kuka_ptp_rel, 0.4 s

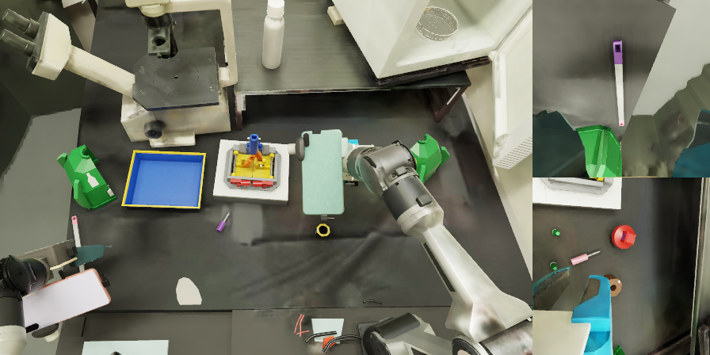R joints 17 77 -65 -8 51 72, 369 -227 152, 55 0 -83, 83 -11 55, 22. L joints 24 59 -44 0 58 -34, 236 363 64, 34 9 -94, -21 98 2, 24. Camera -2 10 846, 45 -10 -89, -12 -99 5

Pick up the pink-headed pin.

R: PTP_REL {A1 -6.95, A2 4.66, A3 4.14, A4 9.25, A5 -8.57, A6 20.69}
R: GRIP(20.9)
L: PTP_REL {A1 0.16, A2 0.05, A3 0.00, A4 -0.09, A5 0.01, A6 0.15}
L: GRIP(23.5)
